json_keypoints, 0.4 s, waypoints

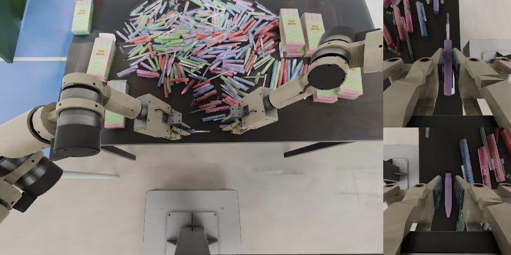R 477 -114 30, 0 38 -93, 100 1 0, 18. L 452 20 56, 0 -50 -86, -100 0 0, 10. Base. Head 0 74. Camera 305 0 592, 28 0 -96, -1 -100 0
{"right": {"points": [477.2, -159.0, 141.5, 457.7, -114.1, 30.2, 496.1, -113.5, 30.4]}, "left": {"points": [451.6, 80.6, 159.6, 436.7, 20.3, 55.8, 467.1, 20.2, 56.0]}, "base": [0.0, 0.0, 0.000], "head": [0.000, 1.299]}

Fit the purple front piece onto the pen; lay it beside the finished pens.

{"right": {"points": [477.4, -158.9, 132.0, 457.3, -114.2, 20.8, 496.9, -113.6, 20.9]}, "left": {"points": [451.6, 80.6, 159.6, 441.9, 20.3, 55.8, 461.9, 20.2, 55.9]}, "head": [0.000, 1.297]}
